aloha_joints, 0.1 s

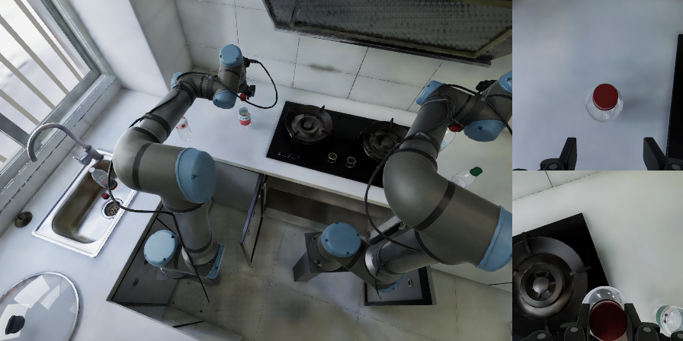R joints -130 -93 -96 -61 90 0, 375 -786 329, 28 -24 -93, -64 -76 0, 33. L joints -104 -106 -90 -54 93 -5, 636 23 272, 37 -6 -93, -15 -99 0, 61. Camera -192 -27 1075, 49 0 -87, -4 -100 -2
[-1.809, -1.852, -1.563, -0.939, 1.618, -0.084, 0.69, -2.261, -1.616, -1.683, -1.058, 1.580, 0.005, 0.37]

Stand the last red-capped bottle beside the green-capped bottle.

[-1.809, -1.852, -1.563, -0.939, 1.618, -0.084, 0.69, -2.384, -1.748, -1.553, -1.057, 1.603, -0.057, 0.00]
